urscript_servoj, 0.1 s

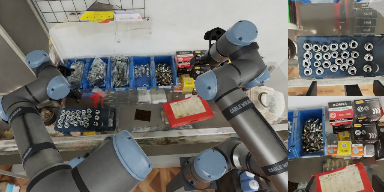R joints -68 -58 -115 -73 83 23, 400 -296 364, 41 3 -91, -5 -100 -5, 87. L joints -53 -66 -123 -80 90 39, 331 362 219, 0 0 -100, -3 -100 0, 87. Camera -133 5 964, 54 -3 -84, -6 -100 -1
servoj([-1.1855, -1.0163, -2.0128, -1.2775, 1.4405, 0.4076]) # right
rq_move(1) # right
servoj([-0.9169, -1.1561, -2.1550, -1.4026, 1.5745, 0.6765]) # left
rq_move(2) # left

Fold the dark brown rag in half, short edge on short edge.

servoj([-1.0435, -1.1534, -2.0997, -1.1521, 1.4730, 0.6017]) # right
rq_move(1) # left
